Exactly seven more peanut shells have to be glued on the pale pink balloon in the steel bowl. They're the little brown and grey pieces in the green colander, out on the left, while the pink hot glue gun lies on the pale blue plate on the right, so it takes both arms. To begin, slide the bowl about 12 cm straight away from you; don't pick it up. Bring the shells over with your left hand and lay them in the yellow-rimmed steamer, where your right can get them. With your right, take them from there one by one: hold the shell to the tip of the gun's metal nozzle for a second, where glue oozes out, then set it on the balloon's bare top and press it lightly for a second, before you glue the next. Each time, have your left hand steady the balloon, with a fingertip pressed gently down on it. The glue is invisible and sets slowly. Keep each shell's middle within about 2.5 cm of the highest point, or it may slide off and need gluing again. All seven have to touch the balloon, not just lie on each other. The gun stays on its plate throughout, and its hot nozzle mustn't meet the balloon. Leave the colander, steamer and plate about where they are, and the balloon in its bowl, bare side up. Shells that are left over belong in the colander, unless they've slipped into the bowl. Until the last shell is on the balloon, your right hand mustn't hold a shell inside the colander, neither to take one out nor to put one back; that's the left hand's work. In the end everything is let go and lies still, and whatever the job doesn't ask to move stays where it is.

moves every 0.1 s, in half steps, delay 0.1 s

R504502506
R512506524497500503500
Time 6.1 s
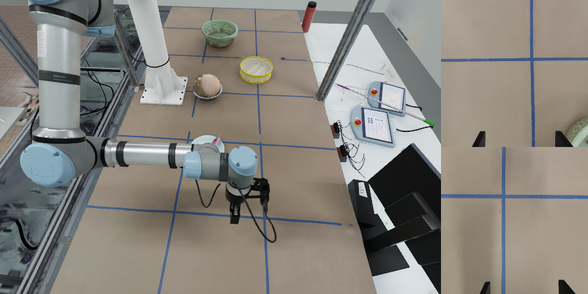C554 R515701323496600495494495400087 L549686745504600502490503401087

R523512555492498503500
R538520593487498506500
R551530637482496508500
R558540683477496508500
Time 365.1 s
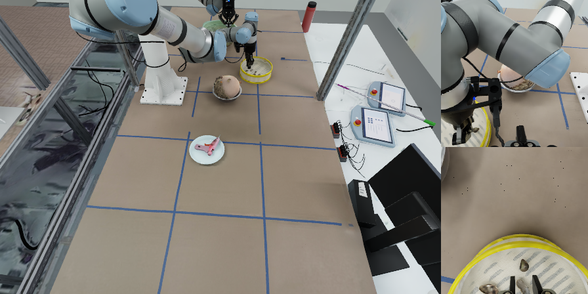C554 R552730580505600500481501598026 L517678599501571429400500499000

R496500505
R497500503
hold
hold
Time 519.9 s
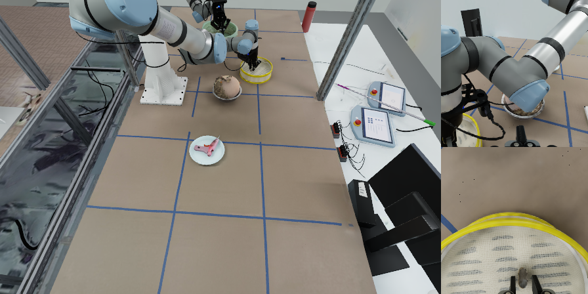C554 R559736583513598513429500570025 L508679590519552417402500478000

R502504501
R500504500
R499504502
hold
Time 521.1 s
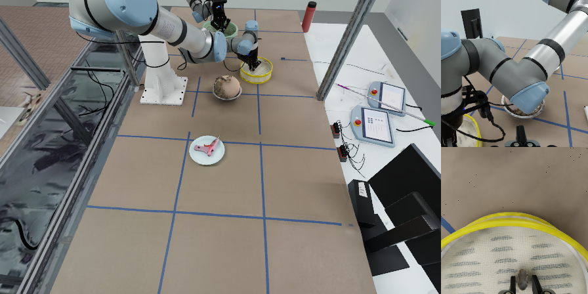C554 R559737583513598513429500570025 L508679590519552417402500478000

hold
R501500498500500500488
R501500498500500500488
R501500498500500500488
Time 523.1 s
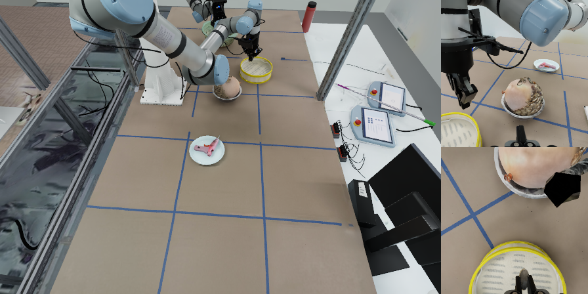C554 R551704563504600505415500553012 L508679590519552417402500478000

R473390427489480506490
R481424449494486504490
R490456472497492503490
R497476486
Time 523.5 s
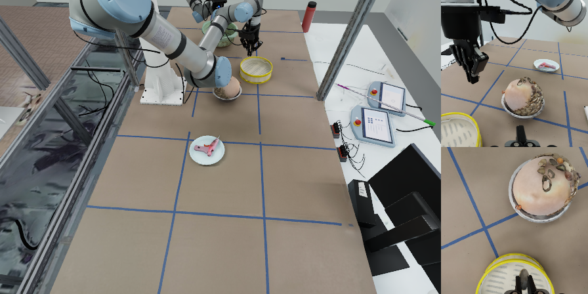C554 R547689553500600500411500545012 L508679590519552417402500478000

R500488494
R501492496
R503494499
hold
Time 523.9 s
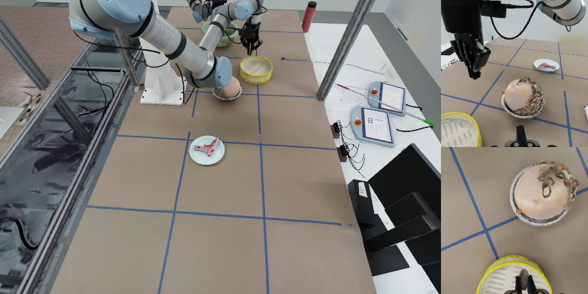C554 R547688552499600500410500544012 L508679590519552417402500478000

hold
hold
hold
hold
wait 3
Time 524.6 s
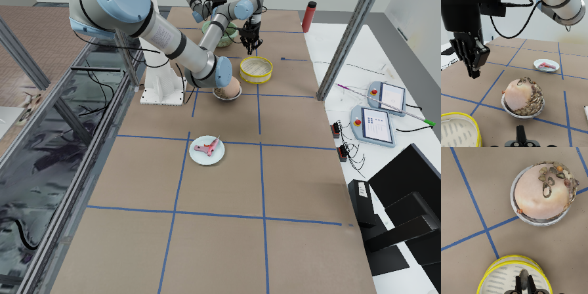C554 R547688552500600500410500544012 L508679590519552417402500478000

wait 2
R499510493
R496530473
R494560439
R487598398
R477630353
R466654312
R469626341
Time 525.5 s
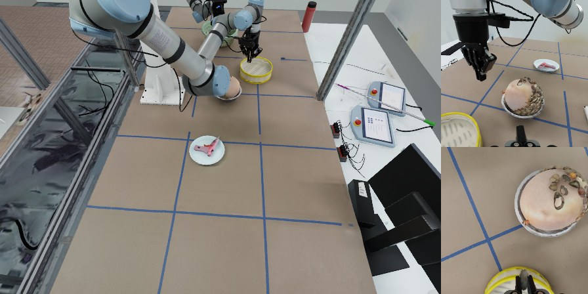C554 R546700539500600500410500544012 L508679590519552417402500478000

R456632314
R441632287
R448604324
R432606294
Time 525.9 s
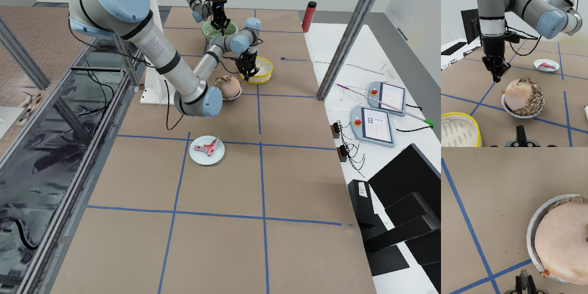C554 R542714520500600500410500544012 L508679590519552417402500478000

R415600272
R428576314
R412570290
R396558280
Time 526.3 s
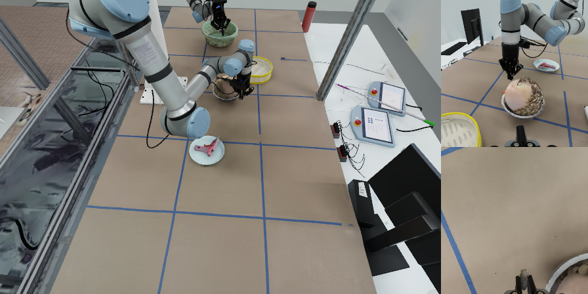C554 R533726496500600500410500544012 L508679590519552417402500478000

R415540324
R403530312
R398518315
R392506312
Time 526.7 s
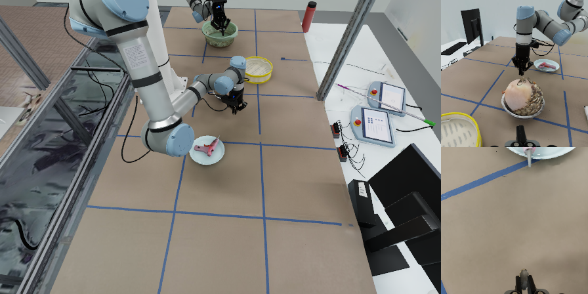C554 R523732473500600500410500544012 L508679590519552417402500478000

R394496324
R407490351
R428488389
R453490429
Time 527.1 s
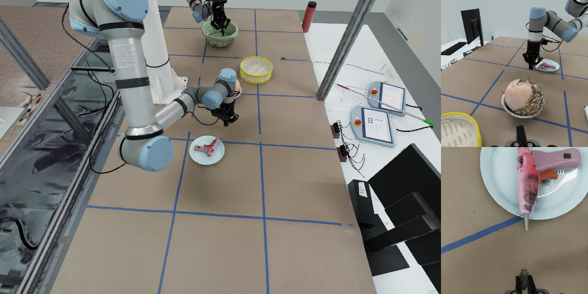C554 R509732450500600500410500544012 L508679590519552417402500478000

R471492458
R485494479
R492496488
R496498494
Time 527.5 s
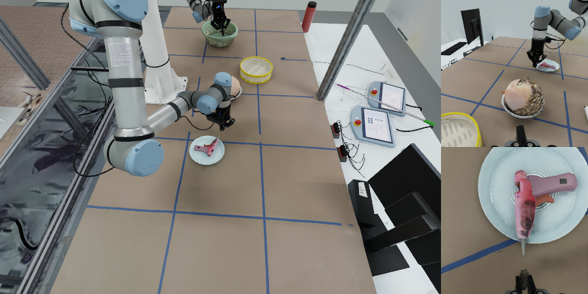C554 R506731445500600500410500544012 L508679590519552417402500478000

R498498495
hold
hold
hold
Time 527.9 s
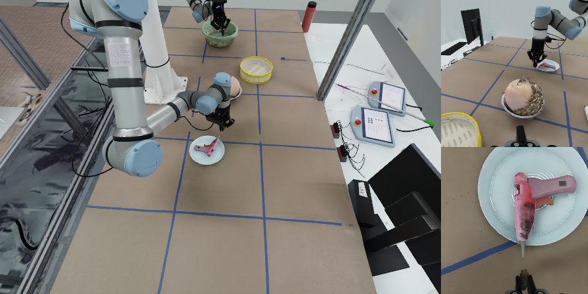C554 R506731445500600500410500544012 L508679590519552417402500478000

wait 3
L503508493500502500500
L509528471500508500500
L518556438500514500500
L530586398500522500500
L538608356500530500500
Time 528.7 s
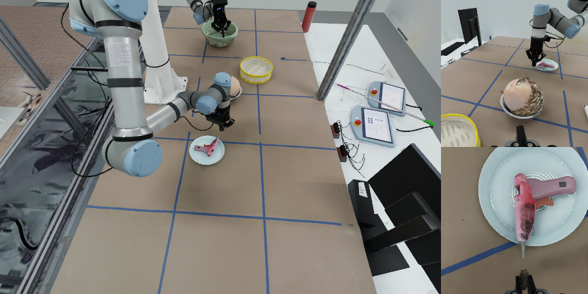C554 R506731445500600500410500544012 L509682587517552416402500480000

L545618318500538500500
L545614285500542500500
L544600268500546500500
L539578262500544500500
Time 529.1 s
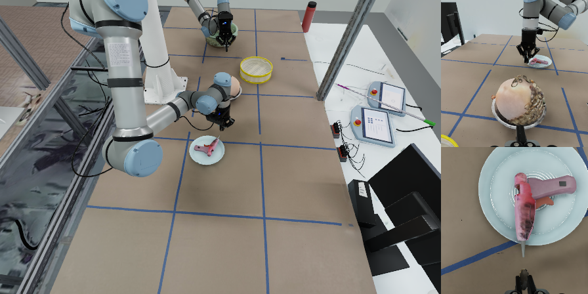C554 R506731445500600500410500544012 L515697564503552415400500497000

L532556274500542500500
L525534303500536500500
L517518350500526500500
L510508400500518500500
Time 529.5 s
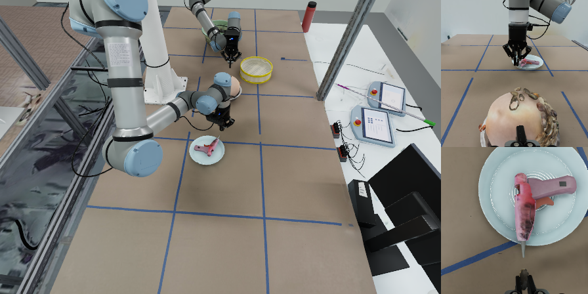C554 R506731445500600500410500544012 L518704540490552415401500512000

L506502442500510500500
L503500471
L501500486
L502500494
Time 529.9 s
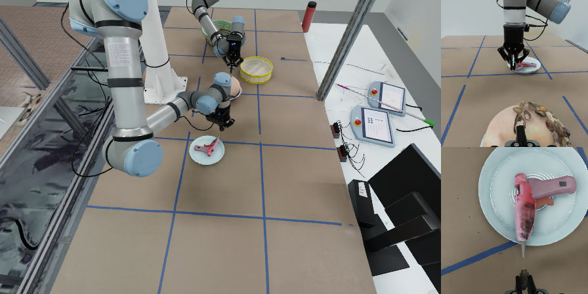C554 R506731445500600500410500544012 L519704531485552416402500518000

hold
hold
hold
hold
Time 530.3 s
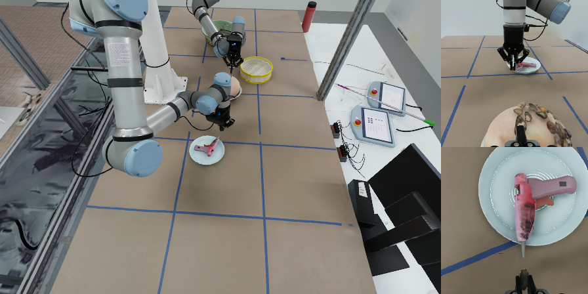C554 R506731444500600500410500544012 L519704531484552416402500518000

hold
R497504497 L499504502
R496508494 L499508502
R495512491 L499512502
R493514491 L498514499
R495512491 L498512499
R495512491 L496512499
R494512493 L494512498
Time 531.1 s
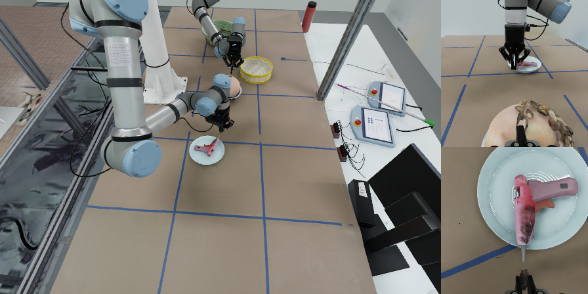C554 R505732444500600500410500544012 L520706531485552416402500518000

R494512493 L494512498
R496510494 L496512499
R496510494 L496510499
R496510494 L496510499
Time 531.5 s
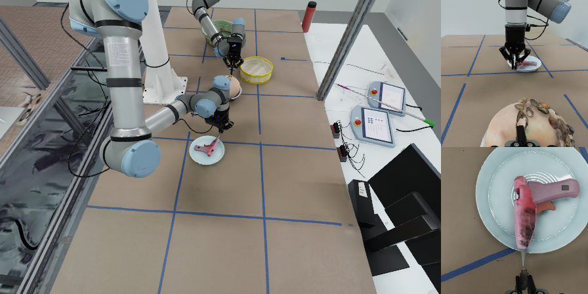C554 R505734443500600500410500544012 L520707531485552416402500518000

R498508495 L496510499
R497508497 L494508498
R497506497 L494508498
R499508497 L494508498
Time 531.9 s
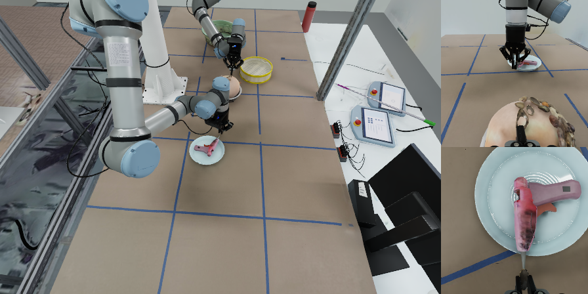C554 R504735442500600500410500544012 L520708531485552416402500518000

R499508497 L494508498
R499508497 L497510497
R498506499 L497508497
R498506499 L497508497
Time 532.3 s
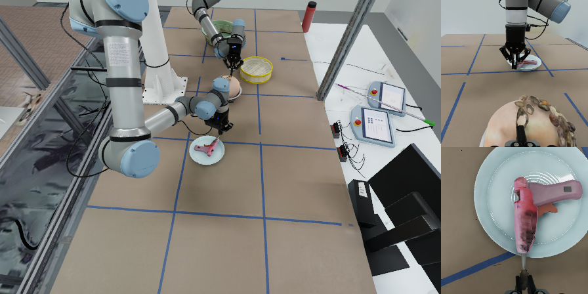C554 R504736442500600500410500544012 L520708531485552416402500518000

R500506500 L496510499
R500508500 L494510498
R500508500 L494510498
R500508500 L494508498
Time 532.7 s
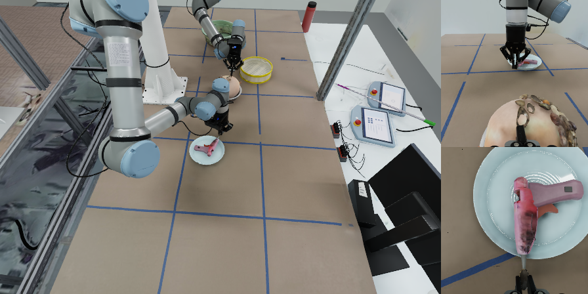C554 R504736442500600500410500544012 L520709531485552416402500518000

R499506502 L494506498
L496506499
L496504499
L496504499
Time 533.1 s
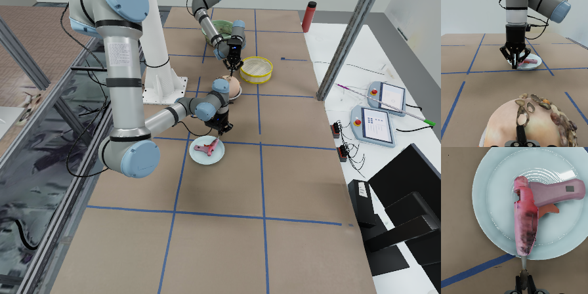C554 R504737442500600500410500544012 L520710531485552416402500518000

L496502499
hold
hold
hold
